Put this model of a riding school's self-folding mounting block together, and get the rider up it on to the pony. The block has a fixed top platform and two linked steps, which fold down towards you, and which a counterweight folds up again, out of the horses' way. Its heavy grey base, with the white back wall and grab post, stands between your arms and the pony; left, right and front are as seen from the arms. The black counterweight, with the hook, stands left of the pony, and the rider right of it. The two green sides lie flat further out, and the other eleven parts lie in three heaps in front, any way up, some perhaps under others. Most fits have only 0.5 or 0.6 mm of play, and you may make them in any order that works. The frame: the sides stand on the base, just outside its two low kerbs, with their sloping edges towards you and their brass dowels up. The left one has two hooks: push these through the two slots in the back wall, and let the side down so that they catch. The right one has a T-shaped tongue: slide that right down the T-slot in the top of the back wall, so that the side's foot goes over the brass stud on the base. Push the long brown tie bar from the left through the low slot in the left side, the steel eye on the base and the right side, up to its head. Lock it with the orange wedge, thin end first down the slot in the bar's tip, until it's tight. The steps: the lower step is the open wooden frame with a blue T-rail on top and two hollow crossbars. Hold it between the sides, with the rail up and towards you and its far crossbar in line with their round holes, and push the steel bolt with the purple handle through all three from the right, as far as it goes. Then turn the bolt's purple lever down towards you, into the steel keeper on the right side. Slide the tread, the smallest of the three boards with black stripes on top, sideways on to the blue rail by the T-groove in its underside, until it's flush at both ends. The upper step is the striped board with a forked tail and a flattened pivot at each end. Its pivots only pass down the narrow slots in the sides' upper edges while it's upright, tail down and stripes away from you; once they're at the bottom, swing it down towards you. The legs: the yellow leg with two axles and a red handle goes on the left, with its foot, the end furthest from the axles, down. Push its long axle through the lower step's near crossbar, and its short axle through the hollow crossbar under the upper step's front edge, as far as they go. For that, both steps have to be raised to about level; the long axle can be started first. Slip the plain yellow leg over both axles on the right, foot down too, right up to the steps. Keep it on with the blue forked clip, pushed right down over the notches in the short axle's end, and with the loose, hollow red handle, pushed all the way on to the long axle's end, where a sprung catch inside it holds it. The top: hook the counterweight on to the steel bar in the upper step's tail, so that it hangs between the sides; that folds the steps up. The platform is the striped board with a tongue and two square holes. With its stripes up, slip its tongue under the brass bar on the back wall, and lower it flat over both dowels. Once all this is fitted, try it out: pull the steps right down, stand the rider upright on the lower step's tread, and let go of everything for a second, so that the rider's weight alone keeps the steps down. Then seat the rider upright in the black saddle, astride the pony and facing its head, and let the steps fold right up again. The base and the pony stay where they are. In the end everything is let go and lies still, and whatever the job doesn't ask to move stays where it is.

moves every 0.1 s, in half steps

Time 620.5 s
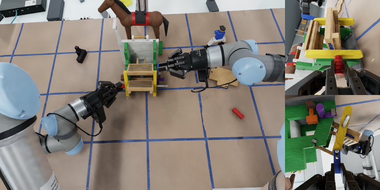C565 R511650349403526499498488401015 L473674342573530562499590457020

R501498493522500499490
R501496493525500500490
R502496495520500498490
R501498497513500499490
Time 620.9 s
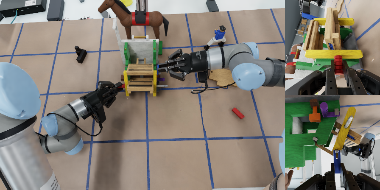C565 R511650348403526501498497400015 L473674342573530562499590457020

R499498498509500500490
R500500500
hold
R500500500
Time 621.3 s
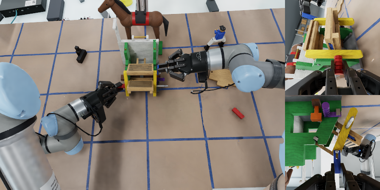C565 R511650348403526502498500400015 L473674342573530562499590457020

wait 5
R500502500
hold
R500504500
R500506500
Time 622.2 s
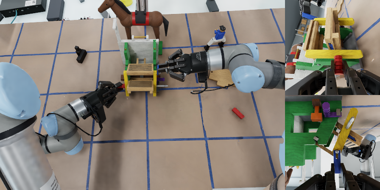C565 R511650348403526502498500400015 L473674342573530562499590457020

R500506500
R500506500
R500504500
hold
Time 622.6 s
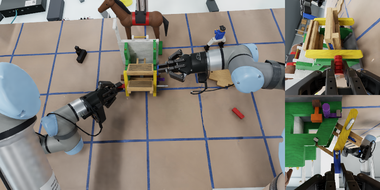C565 R511651348403526502498500400015 L473674342573530562499590457020

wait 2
R500502500
R500504500
R500506500
R500506500
R500506500
R500506500
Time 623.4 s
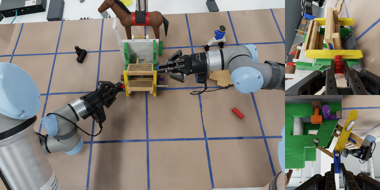C565 R511651348403526502498500400015 L473674342573530562499590457020

R500506500
R500506500
R500506500
R500506500
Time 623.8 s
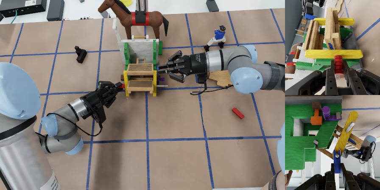C565 R511652348403526502498500400015 L473674342573530562499590457020

R500506500
R500506500
R500504500
hold
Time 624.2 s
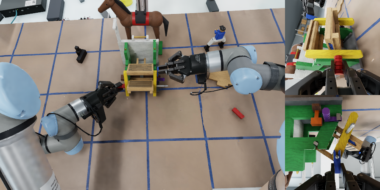C565 R511653348403526502498500400015 L473674342573530562499590457020

hold
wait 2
R500500500500500500530
R500500500500500500530
R500500500500500500530
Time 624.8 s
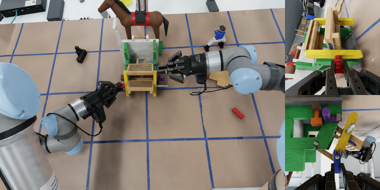C565 R511653348403526502498500400020 L473674342573530562499590457020

R500500500500500500530
R500500500500500500519
hold
hold
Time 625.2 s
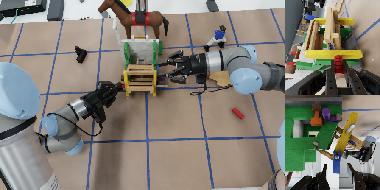C565 R511653348403526502498500400045 L473674342573530562499590457020

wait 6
R507498501
R516496500
R522494499
R525492500
R526490501
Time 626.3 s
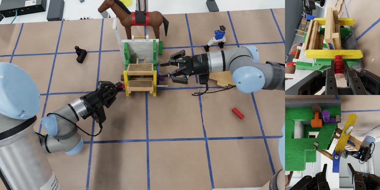C565 R513653347403526502498500400045 L473674342573530562499590457020

R526490501
R523490501
R522490502
R519490501
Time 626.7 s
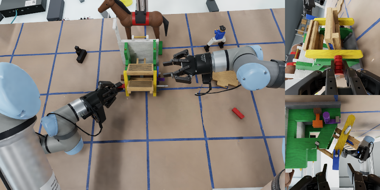C565 R516652347403526502498500400045 L473674342573530562499590457020

R519492501
R517492502
R516492500
R514494501
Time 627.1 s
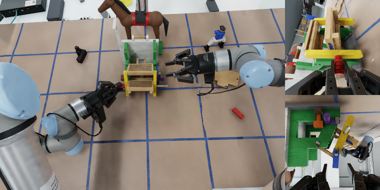C565 R518652347403526502498500400045 L473674342573530562499590457020

R512494500
R512494500
R510494501
R508494502
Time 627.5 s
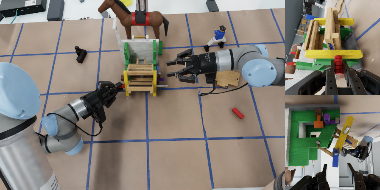C565 R519651347403526502498500400045 L473674342573530562499590457020

R508494502
R507494501
R507494501
R509494500
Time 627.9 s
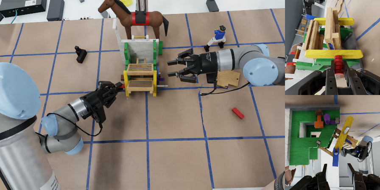C565 R520651347403526502498500400045 L473674342573530562499590457020

R510494501
R510494501
R510494501
R510494501
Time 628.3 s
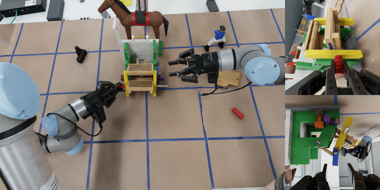C565 R521651347403526502498500400045 L473674342573530562499590457020

R507494501
R505496502
R503496501
R503496501
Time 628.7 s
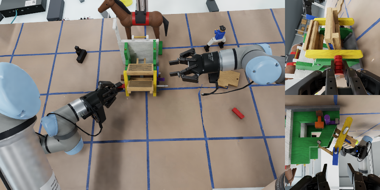C565 R522650347403526502498500400045 L473674342573530562499590457020

R501496502
R501496502
R501496502
R501496502
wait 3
R502502496499500498500
R505512488494498494500
R509526474488494486500
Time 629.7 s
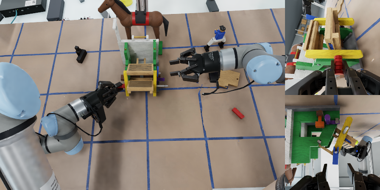C565 R522650347404527502498500400045 L473674342573530562499590457020

R517544456477492476500
R527560441469490465500
R539578427462492453500
R558592419456494442500
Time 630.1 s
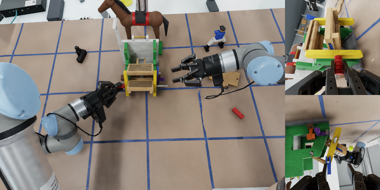C565 R525657341408539494501488401045 L473674342573530562499590457020

R577602413452498431500
R599608412449504421500
R621610413448510412500
R643608419449518405500
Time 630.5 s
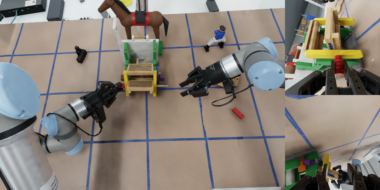C565 R535669330424563484494468405045 L473674342573530562499590457020

R661600427454526398500
R678588436459534395500
R689572448467542392500
R696554456474546393500
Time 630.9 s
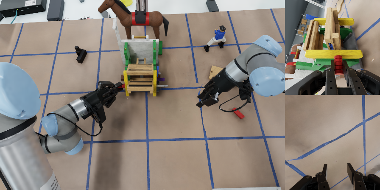C565 R556680322455586477467460414045 L473674342573530562499590457020

R694534466482550395500
R689516473490552400500
R677502480496550408500
R659490484502546418500
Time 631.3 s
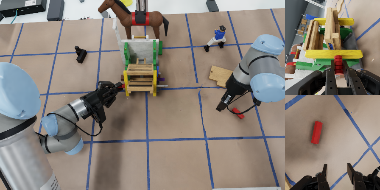C565 R579683319489597477437476426045 L473674342573530562499590457020

R636484488505542431500
R610482491505534444500
R579484494505526460500
R550490495504516475500
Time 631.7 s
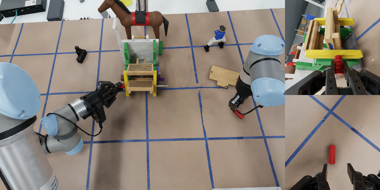C565 R593681318510597479423495437045 L473674342573530562499590457020

R529494498503510485500
R514498497502504492500
R506502499
R502502499
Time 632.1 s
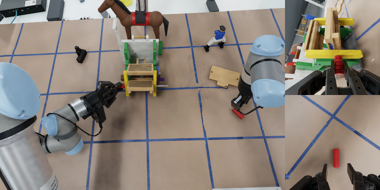C565 R596680318514597480421499439045 L473674342573530562499590457020

hold
hold
R499502498
R498504497
R498502497
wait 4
R501512497500500500488
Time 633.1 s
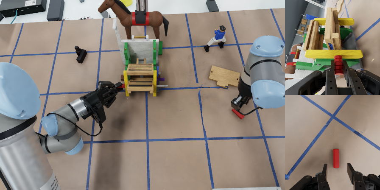C565 R596680317515597480421500439045 L473674342573530562499590457020

R502522496500500500488
R503530494500500500489
R505534493
R505530493
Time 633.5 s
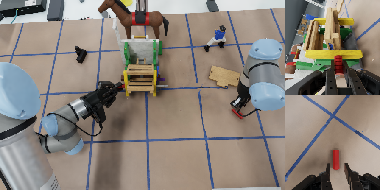C565 R596683317515597481421500439033 L473674342573530562499590457020

R505528493
R506528494
R504526495
R504526495
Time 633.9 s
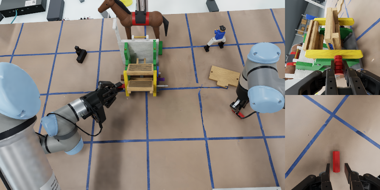C565 R596686316515597481421500439033 L473674342573530562499590457020

R504524495
R504522495
R504520495
R504518495
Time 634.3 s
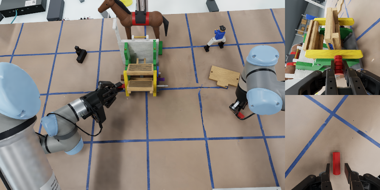C565 R596689316515597481421500439033 L473674342573530562499590457020

R502516496
R502514496
R503514498
R503512498
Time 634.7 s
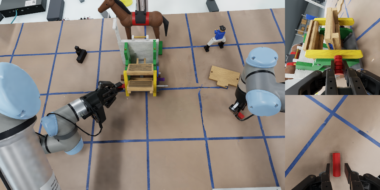C565 R597690315515597481421500439033 L473674342573530562499590457020

R503512498
R503512498
R503510498
R502510496
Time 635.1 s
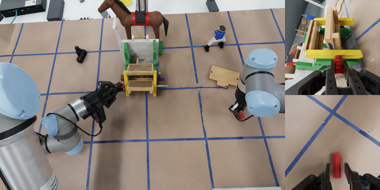C565 R597691315515597481421500439033 L473674342573530562499590457020

R502510496
R501510497
R502510499
R502510499
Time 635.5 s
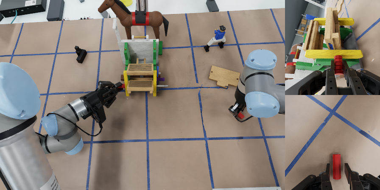C565 R597692315515597481421500439033 L473674342573530562499590457020

R503510498
R503510498
R503508498
R502506499
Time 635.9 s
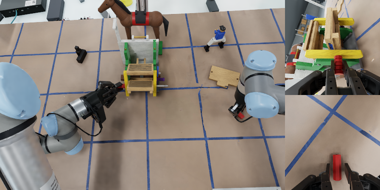C565 R597693315515597481421500439033 L473674342573530562499590457020

R502504499
hold
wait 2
R502502499500500500466
R500502500500500500466
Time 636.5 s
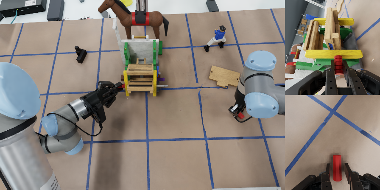C565 R597693315515597480421500439033 L473674342573530562499590457020

R500502500500500500466
hold
R500500500500500500481
R500500500500500500482
R500500500500500500482
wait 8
R500488500
R500476500
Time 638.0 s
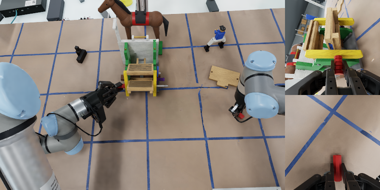C565 R597693315515597480421500439017 L473674342573530562499590457020

R500472500
R501462502
R501456502
R501452502
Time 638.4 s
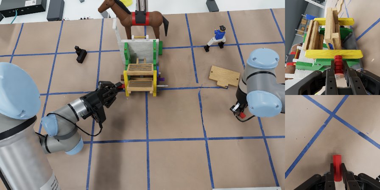C565 R597690314515597480421499439017 L473674342573530562499590457020

R499454503
R499456503
R499458503
R499468503
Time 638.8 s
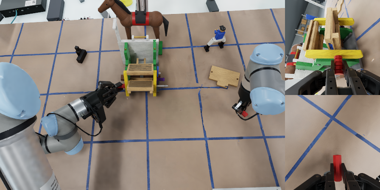C565 R597685314515597480421499439017 L473674342573530562499590457020

R499476503
R499484503
R499490503
R499494503
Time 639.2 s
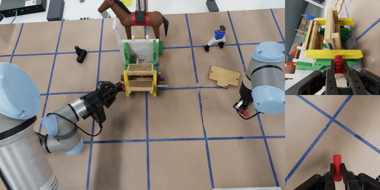C565 R597683314515597480421499439017 L473674342573530562499590457020

R501496502
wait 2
R498498501
R497498502503504501490
R492500507504510500490
R487500510507516501490
R481502515511522499490
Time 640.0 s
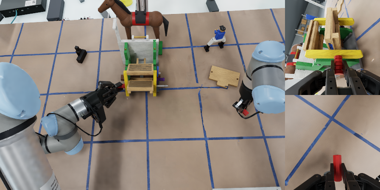C565 R597682315514597481419501441017 L473674342573530562499590457020

R476504518512528498490
R469504522515534498490
R464506525518540499490
R458506528519546501490
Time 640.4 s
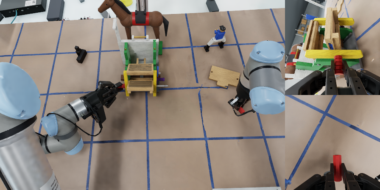C565 R594682318513598486412505453017 L473674342573530562499590457020

R453506531521552500490
R448506534522556502490
R445506536523562503490
R439506539524564505490
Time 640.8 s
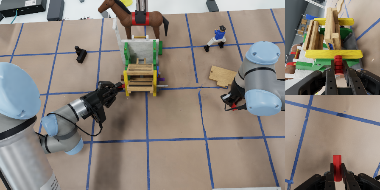C565 R588683322510599492404508475017 L473674342573530562499590457020

R435504539525568507490
R430502539524572510490
R428500539525574511490
R425500538524576514490
